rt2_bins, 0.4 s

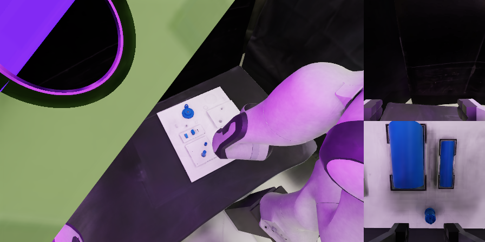R 273 -277 45, -16 4 -99, -13 -99 -2, 37. L 463 259 495, 85 2 -53, 1 -100 -2, 78. Camera 197 71 813, 39 -26 -89, -55 -83 0

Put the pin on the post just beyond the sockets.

0 128 128 119 127 127 128 131 128 128 128 128 128 128 0
